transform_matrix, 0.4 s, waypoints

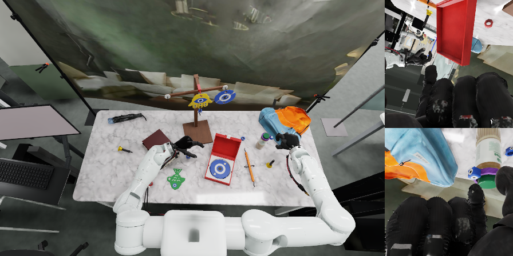R 491 -492 208, 14 40 -91, -96 26 -3, 24, tips -22 -148 181, -17 -171 175, -14 -128 91, -2 -131 77, 6 -133 70. L 437 -17 190, -49 -78 -38, 82 -57 10, 57, tips -51 129 198, -33 192 200, -29 126 96, -17 127 82, -2 122 75. Camera -26 -5 1291, 49 2 -87, 1 -100 -1
right matrix: -0.225 -0.965 0.138 0.491 -0.879 0.262 0.398 -0.492 -0.420 -0.032 -0.907 0.208; gripper: 0.024; thumb: -0.022 -0.148 0.181; index: -0.017 -0.171 0.175; middle: -0.014 -0.128 0.091; ring: -0.002 -0.131 0.077; little: 0.006 -0.133 0.070
left matrix: 0.298 0.817 -0.494 0.437 0.261 -0.568 -0.781 -0.017 -0.918 0.103 -0.383 0.190; gripper: 0.057; thumb: -0.051 0.129 0.198; index: -0.033 0.192 0.200; middle: -0.029 0.126 0.096; ring: -0.017 0.127 0.082; little: -0.002 0.122 0.075

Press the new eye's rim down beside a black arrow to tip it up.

right matrix: -0.224 -0.965 0.137 0.489 -0.879 0.260 0.399 -0.491 -0.421 -0.031 -0.907 0.209; gripper: 0.027
left matrix: 0.492 0.670 -0.556 0.405 0.520 -0.738 -0.430 -0.050 -0.699 -0.078 -0.711 0.121; gripper: 0.060; index: -0.032 0.192 0.200
